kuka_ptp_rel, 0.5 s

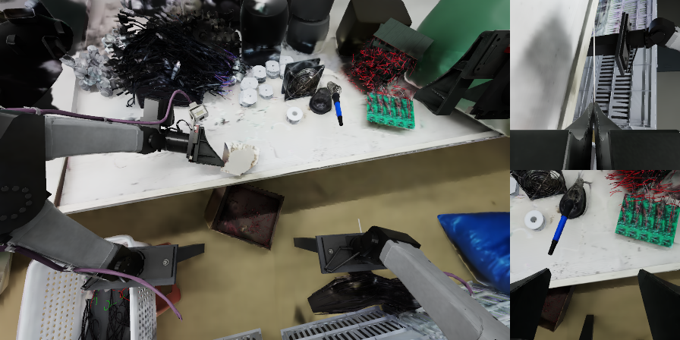R joints -17 57 75 -51 -13 -8, 270 -357 307, 85 -2 -53, -2 -100 0, 87. L joints -14 111 51 -2 74 -11, 261 74 58, -11 -96 -25, -33 -20 92, 0. Camera 56 -4 551, 33 -4 -94, -6 -100 2

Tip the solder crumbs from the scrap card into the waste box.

L: PTP_REL {A1 0.26, A2 1.12, A3 -1.39, A4 6.16, A5 -5.19, A6 -12.08}
L: GRIP(0.0)
